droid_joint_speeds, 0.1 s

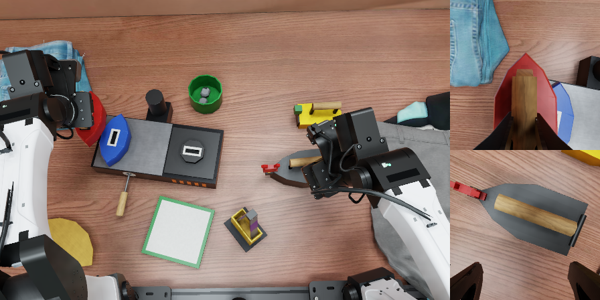R joints 14 70 55 -57 -5 -11, 247 -173 149, 30 14 -94, 43 -90 0, 67. L joints 14 92 76 -46 6 11, 388 323 180, 49 0 -87, 2 -100 1, 17. Camera 25 31 893, 34 -1 -94, -3 -100 0

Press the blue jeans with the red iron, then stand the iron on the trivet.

[0.00, 0.00, 0.00, 0.00, 0.00, 0.00, 0.28, 0.23, 0.32, 0.38, -0.06, -0.01, -0.02, 1.00]
